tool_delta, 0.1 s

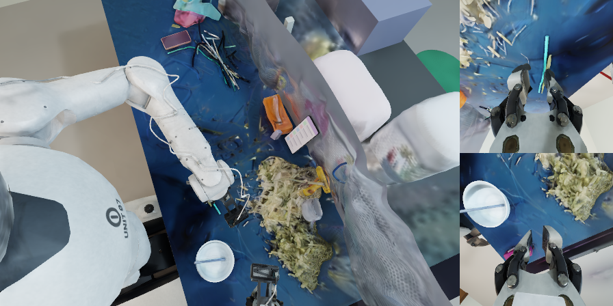R 93 801 -115, 4 91 42, 100 0 -10, 20. L -44 868 164, 1 100 1, -84 2 -54, 25. Camera 943, 0 94 35, 100 0 0

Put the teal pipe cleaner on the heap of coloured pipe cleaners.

R500501500500500500501 L526518532499499501501
